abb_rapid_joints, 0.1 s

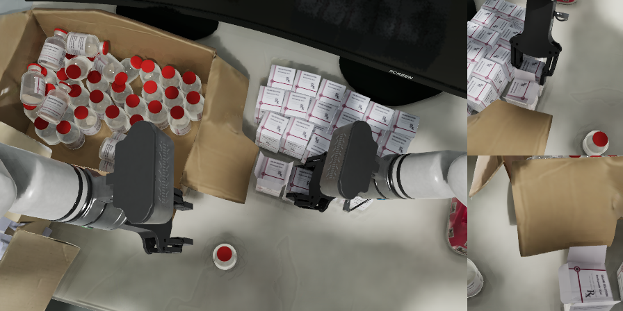R joints 26 105 -100 -78 -118 -70 125, 368 -91 57, 19 54 -82, 94 -34 0, 40. L joints -38 -91 97 102 103 96 -138, 289 87 182, -1 -47 -88, -100 3 0, 41. Camera 164 24 882, 30 -1 -96, -5 -100 0
T_ROB_R: MoveAbsJ [25.7,105.4,-100.1,-77.6,-117.7,-69.9,125.3], vmax, fine, tool0;
T_ROB_R: g_MoveTo 39.9;
T_ROB_L: MoveAbsJ [-37.9,-90.9,97.4,101.5,102.9,96.5,-137.6], vmax, fine, tool0;
T_ROB_L: g_MoveTo 40.5;

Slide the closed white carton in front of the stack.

T_ROB_R: MoveAbsJ [25.6,105.4,-100.1,-77.4,-117.6,-69.8,125.0], vmax, fine, tool0;
T_ROB_R: g_MoveTo 51.6;
T_ROB_L: MoveAbsJ [-38.0,-90.8,97.3,101.5,102.8,96.5,-137.6], vmax, fine, tool0;
T_ROB_L: g_MoveTo 41.8;
